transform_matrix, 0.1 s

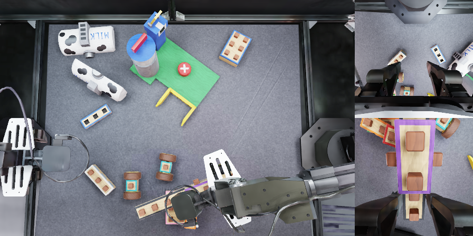R -69 -113 190, 1 -1 -100, 93 37 1, 31. L -7 305 206, 0 -4 -100, 100 0 0, 53. Camera 2 -9 844, 12 0 -99, 0 -100 0
right matrix: -0.367 0.930 0.010 -0.069 0.930 0.367 -0.011 -0.113 -0.014 0.006 -1.000 0.190; gripper: 0.031
left matrix: -0.002 1.000 0.000 -0.007 0.999 0.002 -0.040 0.305 -0.040 0.000 -0.999 0.206; gripper: 0.053

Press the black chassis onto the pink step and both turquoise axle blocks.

right matrix: -0.216 0.976 0.006 -0.113 0.976 0.216 0.003 -0.045 0.001 0.007 -1.000 0.186; gripper: 0.000
left matrix: -0.002 1.000 0.002 -0.007 1.000 0.002 -0.013 0.303 -0.013 0.002 -1.000 0.200; gripper: 0.054
